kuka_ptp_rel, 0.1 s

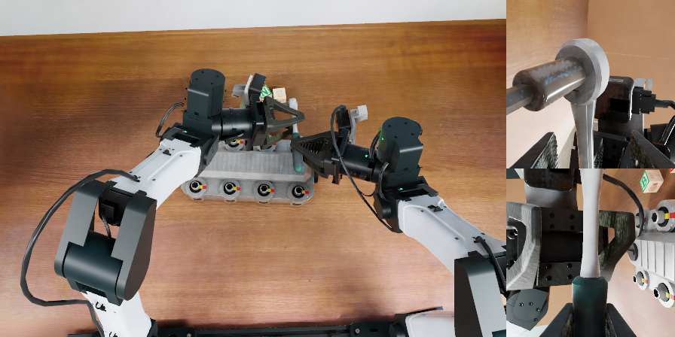R joints 8 88 36 32 -57 75, 341 -55 183, 38 91 -19, -11 -16 -98, 19. L joints -21 111 67 17 61 -69, 391 -52 182, 10 -97 -21, 9 -20 97, 41. Camera 34 25 892, 35 0 -94, -3 -100 -1

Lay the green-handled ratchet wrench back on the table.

R: PTP_REL {A1 -0.10, A2 0.13, A3 0.32, A4 -0.51, A5 0.10, A6 -0.30}
R: GRIP(0.0)
L: PTP_REL {A1 0.05, A2 0.14, A3 0.20, A4 -0.15, A5 0.31, A6 0.07}
L: GRIP(0.0)
